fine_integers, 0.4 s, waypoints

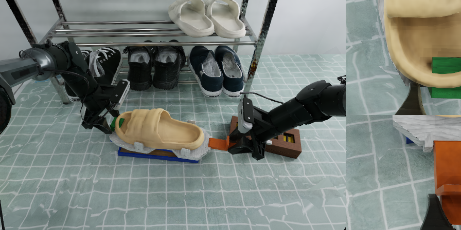R 340 -127 61, 13 58 -80, 98 -19 1, 37. L 412 209 71, 2 -25 -97, -97 22 -8, 55. Camera 2 35 527, 69 0 -72, -1 -100 0
33986,-12655,6074,-20492,-16965,-6934,3666,41182,20897,7116,18470,-23388,3177,5513

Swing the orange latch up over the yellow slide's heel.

33893,-12864,5167,-20754,-16816,-6676,3644,41222,20837,7109,18474,-23393,3208,5526
